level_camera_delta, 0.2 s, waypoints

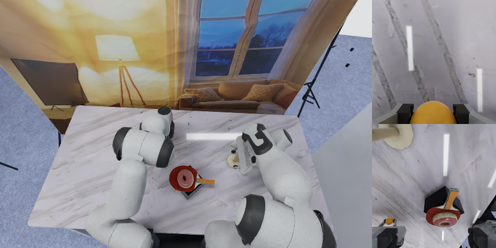R 265 962 455, -61 79 0, -1 0 -100, 71. L -90 1177 705, 1 100 2, 1 -2 100, 38. Camera 1217, 2 82 57, 100 -2 0

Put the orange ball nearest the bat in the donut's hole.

R500500500500500500501 L515450450498500501499
